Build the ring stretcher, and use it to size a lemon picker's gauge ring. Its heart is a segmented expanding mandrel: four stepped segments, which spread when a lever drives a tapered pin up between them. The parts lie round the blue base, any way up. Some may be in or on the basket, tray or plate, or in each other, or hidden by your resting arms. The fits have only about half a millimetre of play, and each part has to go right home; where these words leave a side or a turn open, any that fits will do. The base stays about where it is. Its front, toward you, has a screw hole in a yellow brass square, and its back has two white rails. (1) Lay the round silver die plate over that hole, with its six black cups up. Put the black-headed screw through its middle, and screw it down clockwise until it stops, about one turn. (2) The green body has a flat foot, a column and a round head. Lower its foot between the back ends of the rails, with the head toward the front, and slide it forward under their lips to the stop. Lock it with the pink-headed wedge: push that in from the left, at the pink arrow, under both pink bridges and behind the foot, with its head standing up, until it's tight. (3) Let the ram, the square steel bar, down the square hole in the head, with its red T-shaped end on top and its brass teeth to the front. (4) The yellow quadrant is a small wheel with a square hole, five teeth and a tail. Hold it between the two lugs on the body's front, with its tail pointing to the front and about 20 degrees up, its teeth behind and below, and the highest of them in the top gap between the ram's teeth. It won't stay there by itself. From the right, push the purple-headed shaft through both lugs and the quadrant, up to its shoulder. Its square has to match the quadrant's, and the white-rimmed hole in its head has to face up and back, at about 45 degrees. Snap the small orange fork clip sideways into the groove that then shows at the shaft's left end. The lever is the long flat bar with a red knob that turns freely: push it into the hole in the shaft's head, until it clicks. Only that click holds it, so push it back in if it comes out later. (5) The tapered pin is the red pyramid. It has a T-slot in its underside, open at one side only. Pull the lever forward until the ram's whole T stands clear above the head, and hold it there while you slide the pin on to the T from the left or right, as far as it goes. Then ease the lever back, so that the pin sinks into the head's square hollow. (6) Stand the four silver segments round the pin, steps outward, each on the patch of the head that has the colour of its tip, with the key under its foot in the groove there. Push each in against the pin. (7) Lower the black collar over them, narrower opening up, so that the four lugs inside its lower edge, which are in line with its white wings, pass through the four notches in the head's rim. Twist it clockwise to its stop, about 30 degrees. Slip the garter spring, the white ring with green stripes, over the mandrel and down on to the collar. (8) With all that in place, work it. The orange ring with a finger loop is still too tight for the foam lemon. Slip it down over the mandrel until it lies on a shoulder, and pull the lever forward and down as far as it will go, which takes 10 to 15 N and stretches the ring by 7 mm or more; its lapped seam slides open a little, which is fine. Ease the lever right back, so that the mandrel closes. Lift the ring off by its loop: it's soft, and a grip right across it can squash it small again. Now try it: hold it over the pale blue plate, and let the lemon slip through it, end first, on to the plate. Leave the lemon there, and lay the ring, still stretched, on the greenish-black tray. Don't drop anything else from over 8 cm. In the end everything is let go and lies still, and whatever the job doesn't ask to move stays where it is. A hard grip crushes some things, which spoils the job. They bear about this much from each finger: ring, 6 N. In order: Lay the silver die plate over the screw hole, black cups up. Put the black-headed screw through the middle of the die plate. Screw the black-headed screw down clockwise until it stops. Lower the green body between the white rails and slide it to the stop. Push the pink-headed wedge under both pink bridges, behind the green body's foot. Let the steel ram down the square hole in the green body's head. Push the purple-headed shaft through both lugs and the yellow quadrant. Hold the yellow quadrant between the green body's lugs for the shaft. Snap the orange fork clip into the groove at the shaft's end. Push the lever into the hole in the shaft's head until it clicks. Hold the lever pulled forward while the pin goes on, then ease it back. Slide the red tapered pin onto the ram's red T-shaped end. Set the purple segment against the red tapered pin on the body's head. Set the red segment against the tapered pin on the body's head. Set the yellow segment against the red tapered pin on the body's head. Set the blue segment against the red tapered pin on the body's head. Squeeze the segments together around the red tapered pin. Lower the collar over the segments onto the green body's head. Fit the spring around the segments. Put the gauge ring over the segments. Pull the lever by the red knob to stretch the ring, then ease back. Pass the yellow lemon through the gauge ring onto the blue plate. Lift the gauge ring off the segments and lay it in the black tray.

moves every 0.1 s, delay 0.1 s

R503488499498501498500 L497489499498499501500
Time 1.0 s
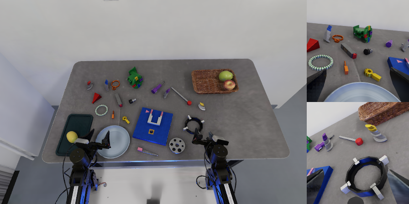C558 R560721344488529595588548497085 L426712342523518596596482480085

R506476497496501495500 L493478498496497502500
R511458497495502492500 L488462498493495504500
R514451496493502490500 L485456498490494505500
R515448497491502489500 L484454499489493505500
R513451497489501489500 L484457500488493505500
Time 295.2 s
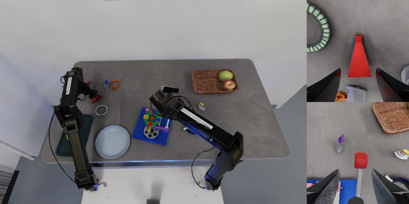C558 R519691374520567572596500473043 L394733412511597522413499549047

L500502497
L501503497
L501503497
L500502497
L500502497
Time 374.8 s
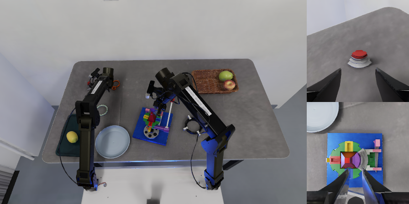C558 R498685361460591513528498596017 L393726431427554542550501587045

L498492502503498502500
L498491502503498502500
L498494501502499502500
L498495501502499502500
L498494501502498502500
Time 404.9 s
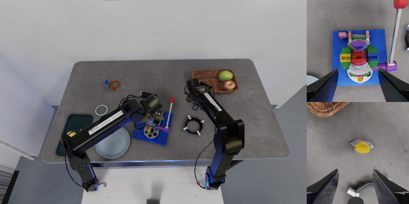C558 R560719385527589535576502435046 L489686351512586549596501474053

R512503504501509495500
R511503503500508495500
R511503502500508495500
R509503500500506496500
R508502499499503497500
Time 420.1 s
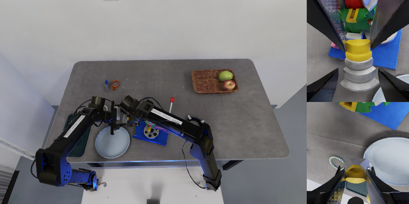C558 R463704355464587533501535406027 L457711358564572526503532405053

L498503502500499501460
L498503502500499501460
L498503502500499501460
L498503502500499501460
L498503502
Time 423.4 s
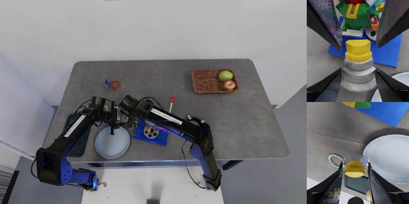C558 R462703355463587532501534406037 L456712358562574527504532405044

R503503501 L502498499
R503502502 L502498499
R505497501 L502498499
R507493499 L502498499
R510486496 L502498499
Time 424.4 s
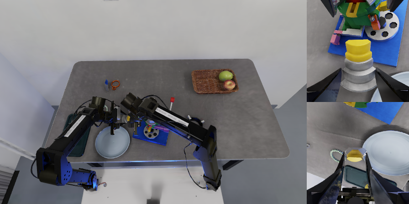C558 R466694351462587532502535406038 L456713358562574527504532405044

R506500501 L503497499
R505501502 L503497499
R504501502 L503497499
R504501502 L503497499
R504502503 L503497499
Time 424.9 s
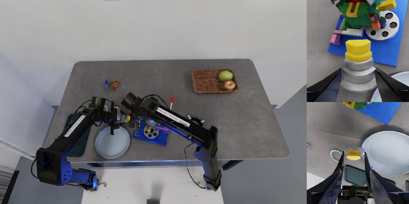C558 R466693350462587531502535406038 L456713358562574527504532405044

R504502502 L502498499
R504502502 L502498500
R504502503
R504502502
R504502502
R504502503
R504502503
R504502502
R504502502
R504502502
R504502503
R504502502
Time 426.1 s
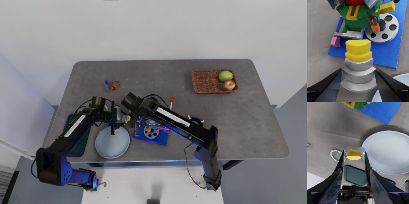C558 R466693350462587532502535406038 L457712358563573527503532405044

R504502502
R503502502
R503501502
R503501502
R503501502
R503501502
R502501502
R502501501
hold
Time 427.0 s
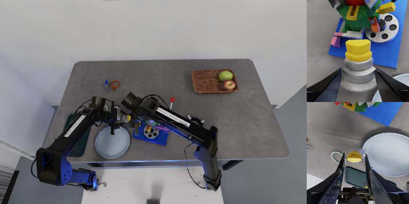C558 R467693351464587532501535406038 L457712358563573527503532405044

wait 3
R501500499502497497508
R502499497504494495508
R504499493506490491517
R505499491508487488513
R506498490509486486519
R506498491510485486513
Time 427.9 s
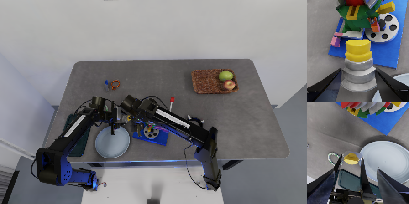C558 R469693349469588535516541410059 L457712358563573527503532405044

R506498491510485486518
R507497492509485486512
R508496492509485485512
R508495492509485485506
R507495492509484485500
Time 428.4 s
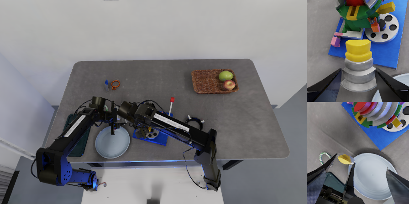C558 R472691345479588542543547423082 L457712358563573527503532405044

R507494493509484485500
R507494493509485485500
R508495494509485485500
R508497494509485484500 L507496501497503498490
R507498494509485484500 L515493502495506496490
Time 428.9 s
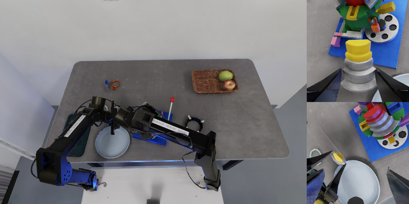C558 R475689341487586550569544442084 L457712359563573526503531405044

R507500494508485484500 L525490502491511493490
R507500494508485484500 L532488500488514491490
R507498495508485484500 L535487499486515490490
R506498495508486485500 L533488497486514490490
R505498497506491489500 L521494496490509494490
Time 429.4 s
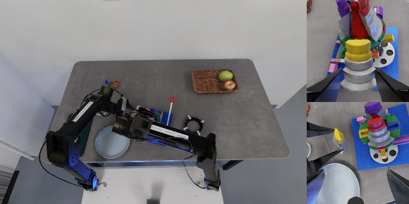C558 R478689338494581558588531464084 L470706362575566505490518402044

R504498497505492491500 L518495496491507495490
R504498498505492491500 L518494497491507495490
R503498497505491491500 L519495498491507494490
R502498498504493492500 L514497496492506495490
R502498498504493492500 L510501496494505496490
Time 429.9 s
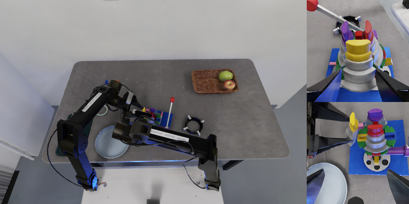C558 R479689337497578563595521478084 L480702362580558488480508402044

R503498498504493492500 L509503496495504497490
R503498498504493492500 L508505497495503498490
R503497498504494493500 L508504497496503498490
R502498498504495494500 L506503497496502498490
R503497497505493491500 L504505497497501499490
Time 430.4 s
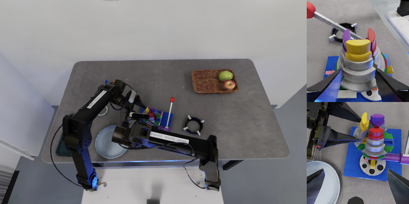C558 R480688336499575567598513487084 L484703362582554482476504403044

R504496496506490488500 L502507498
R504496497505491489500 L501507498
R503497499504494492500 L500505498
R501498500503497495500 L500503497
R501498500502498497500 L500503497
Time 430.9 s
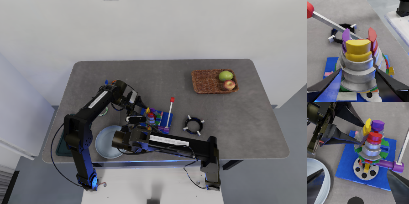C558 R481687335501570571600501498084 L484704362582553481475504403044

R500499500 L500503497
L500503498
L500503498
L500502498
L500502498
L500502498
L499502498
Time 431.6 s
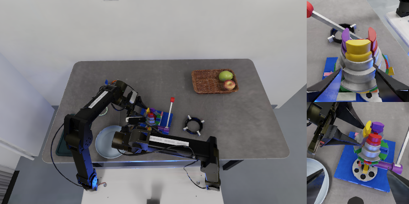C558 R482687335501570572600500499084 L485704362583553481475504403044

L499501498
L500501498
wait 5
L499502499499501499490
L499503498498501498490
L499502498
L499501499499500498490
hold
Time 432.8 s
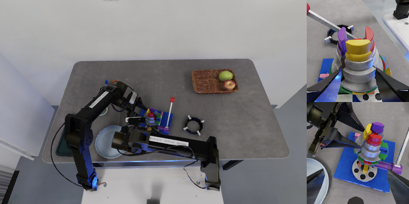C558 R482687335501569572600499499084 L485705361583551478474501403044

hold
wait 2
L499500502
L500500502
L500500502
hold
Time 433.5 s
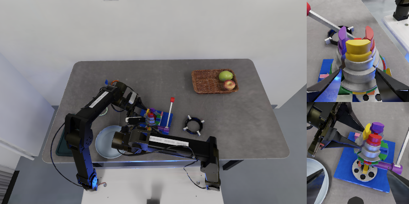C558 R482687335501569572600499499084 L485705361584550478474501403044

hold
hold
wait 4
L499502501
L500504501
L500505501
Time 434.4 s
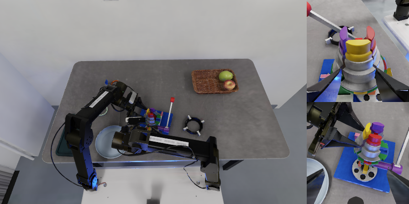C558 R482687335501569572600499499084 L485705361584550478474501403044

L499506501
L499505502501500499490
L499504502502499499490
L499504502
L500500500500500500490
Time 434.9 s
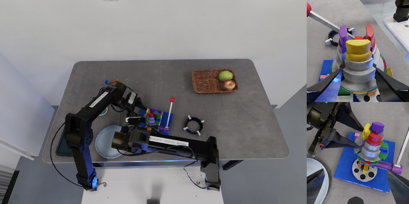C558 R482687335501569572600499499084 L485706361585548478474501403044

hold
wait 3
L499504501502500502490
L498507502502499504490
L497510502503499505490
L497510502503499505490
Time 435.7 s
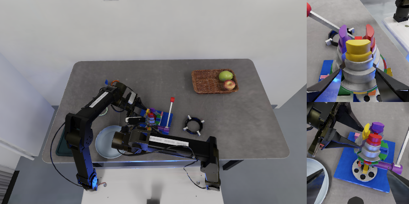C558 R482687335501569572600499499084 L485706361585548478474502403044

L497509501502499504490
L497509501501499504490
L497509501501499504490
L497509501501499505490
L497509502501499505490
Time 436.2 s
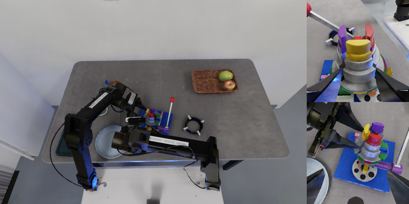C558 R482687335501569572600499499084 L485706361585548479474503403044

L497509503501499504490
L497508503501499504490
L498508503501499504490
L498509504501499505490
L498509505501499505490
L498509505501499504490
L497509504501499504490
L497509503502499504490
L497509502502499504490
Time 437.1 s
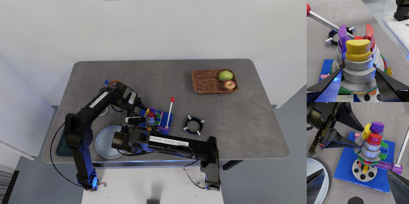C558 R482687335501569572600499499084 L485706361585549479474502403044

L497509502502499504490
L497509502501499504490
L497509502501499504490
L497509502501499504490
L497509502501499504490
L497509502501499504490
L497509502501499504490
L497508502501500503490
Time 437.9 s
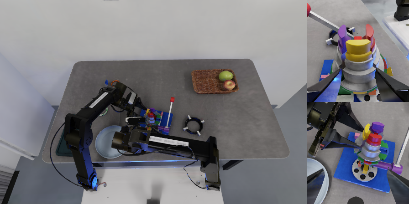C558 R482687335501569572600499499084 L485706361585549479475502403044

L497508502501500503490
L498508502501500503490
L498508502501499504490
L498508502501499504490
L498504502501500503490
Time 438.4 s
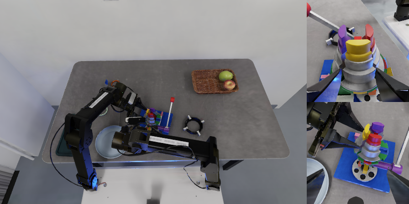C558 R482687335501569572600499499084 L485706361585548479475502403044

L499500502501500502490
L499498501
L500496500
L499497501
L499497501
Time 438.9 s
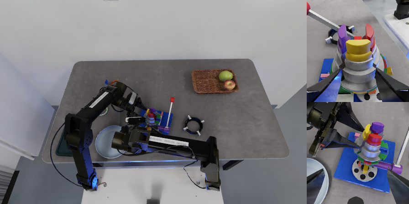C558 R482687335501569572600499499084 L485706361584550479474502403044

L499497501
L500497501
L500497501
L500497501
L500497501
L500497501
L500497500
L500497500
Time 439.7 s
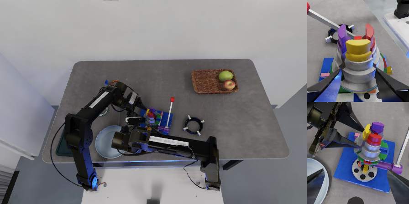C558 R482687335501569572600499499084 L484706361583551479474502403044

L500497500
L500497500
L500498500
L500498500
L500498500
L500498500
L500498500
L500498500
L500498500
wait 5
L500502500499500499490
L500505501498500499490
L500505501
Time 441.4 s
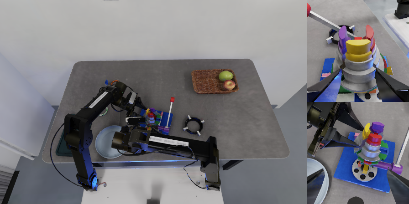C558 R482687335501569572600499499084 L484705361584550479475503403044

L500504500499500499490
L500504500
L500504501
L500503501
L500503501
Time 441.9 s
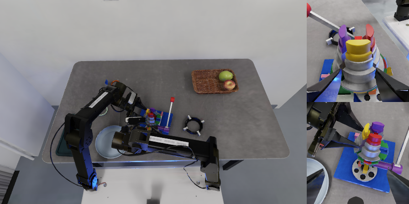C558 R482687335501569572600499499084 L484706361585549479475502403044

L500503501
L500503501
L500503501
L500503501
L500502501
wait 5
L500500500
hold
hold
hold
L499503501500500502490
L498507502501500504490
L498507501501500504490
L498506500501500503490
L498506500501500503490
L498506499501500503490
L497506499501500503490
L498506499501500503490
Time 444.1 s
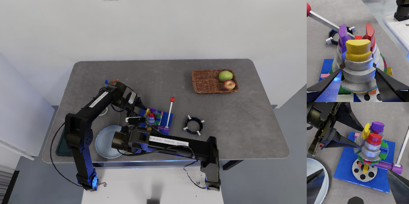C558 R482687335501569572600499499084 L484706361585549479475501403044

L498506500501500503490
L498506501501500503490
L498506502500500503490
L498506502500500503490
L498506502
L498506503501500503490
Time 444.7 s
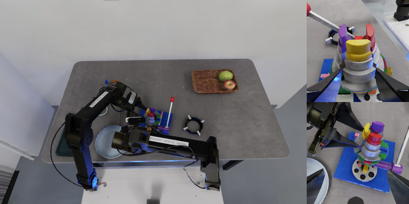C558 R482687335501569572600499499084 L484706361584549478475501403044

L499506503501500503490
L498506502501500503490
L498506502502500503490
L498506501502500502490
L498506501502500503490
L498506501502500503490
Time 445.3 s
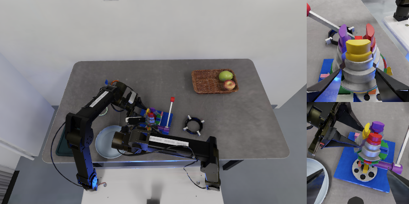C558 R482687335501569572600499499084 L484706362584549478474501403044

L498506501501499503490
L498506501501499503490
L498506501501500503490
L498506501501500503490
L498506501501500503490
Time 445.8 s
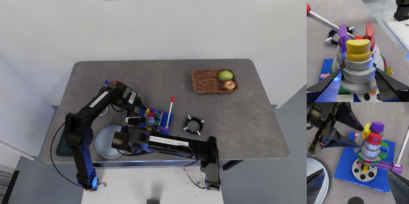C558 R482687335501569572600499499084 L484706362584549478475501403044

L498506501
L498506501
L498506501
L498506501
L499502500
L499499500501500501490
L500497500
L500495500
L500496500
L500496500
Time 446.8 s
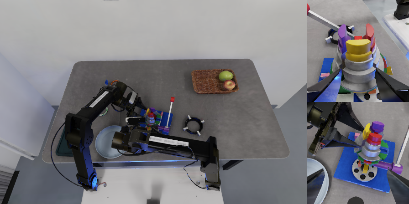C558 R482687335501569572600499499084 L485706361584551478474501403044

L500496500
L499496500
L499496500
L499497500
L499497500
L500496500
L500496500
L499496500
L499496500
L499497500
L500497500
L500496500
L499496500
L499497500
L500496500
L500496500
L499497500
L499497500
L499496500
L500496500
L500497500
L499497500
L499496500
L500498500499500499490
L500500500
L499500500
L499501501
L499501500
L499500500501500498490
hold
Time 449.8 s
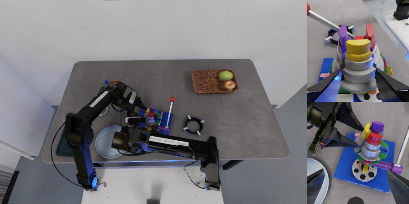C558 R482687335501569572600499499084 L485706362584550478474501403044

hold
hold
hold
L498502501501500502490
L497505501501500504490
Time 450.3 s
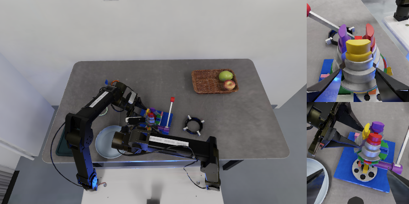C558 R482687335501569572600499499084 L484706361585549478474501403044

L497505501501499503490
L497504500501499503490
L497504500
L497504500500499503490
L498504500500500503490
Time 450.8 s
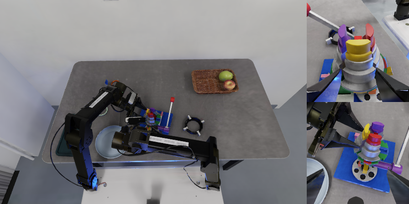C558 R482687335501569572600499499084 L484706361584549479474502403044

L498504501500500503490
L498504501
L498504502
L498504502
L498504503
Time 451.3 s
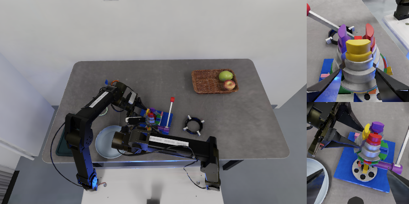C558 R482687335501569572600499499084 L484706361584550478474502403044

L498504503
L498504504
L498504503
L498504502
L498504502
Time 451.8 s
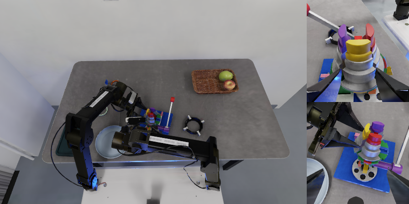C558 R482687335501569572600499499084 L484706361584550478474501403044

L497504501
L498504501
L498504501
L498504502
L498504502
L498504501
L498504502
L498504502
L498504502
L498504501
L498504501
L498504502
L498501501
L499498500500499501490
L500497500
L500495500500500500490
L500495500
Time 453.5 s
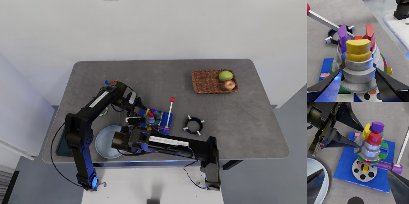C558 R482687335501569572600499499084 L484706361584550478474501403044

L500495500
L500496500
L500496500
L500496500
L500496500
L500496500
L500496500
L500496500
L500496500
L500497500
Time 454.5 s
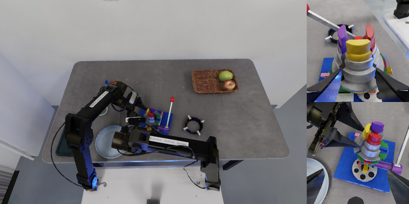C558 R482687335501569572600499499084 L484706361583551478474501403044

L500498500
hold
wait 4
L501502499
L501505498498500500490
L501506498499500499490
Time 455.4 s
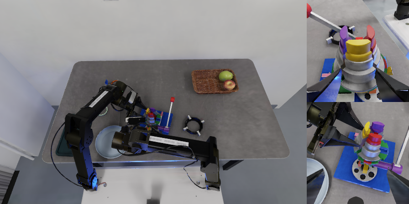C558 R482687335501569572600499499084 L484705362584550479474502403044

L501506498
L501505499
L500500500
L500500500500500500490
hold
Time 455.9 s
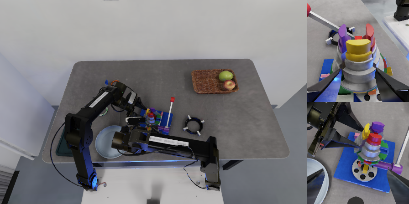C558 R482687335501569572600499499084 L484706361585549479475502403044

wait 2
L499504500500500501490
L499507500500500503490
L499508500501500503490
L498508499501500503490
L498508499501500503490
L499507498500500504490
L499507498500500504490
L499507499500500504490
L499507500500500503490
L499507500500500503490
L499507500500500503490
L499507501500500504490
L499507502500500504490
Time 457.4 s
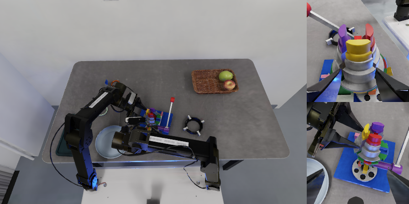C558 R482687335501569572600499499084 L484706361585548479475502403044

L500507502500500503490
L500507502
L499507501
L499507501
L499506500
L499507500
L499507500
L499507500500500503490
L499507500500500503490
